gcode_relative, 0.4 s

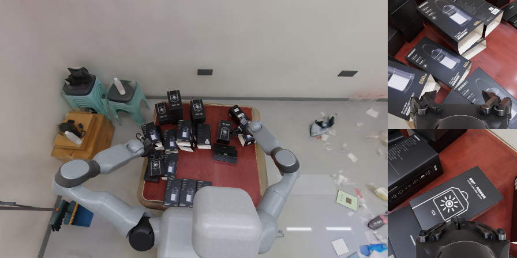R 692 -225 79, 29 38 -88, 78 -62 0, 0. L 476 264 160, 35 -36 -86, -71 -70 0, 89. Camera 10 46 1368, 48 0 -88, 5 -100 2

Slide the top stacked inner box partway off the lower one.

T1 G91 G1 X-3.5 Y-22.6 Z-0.6
T2 G91 G1 X-9.1 Y5.7 Z-29.8
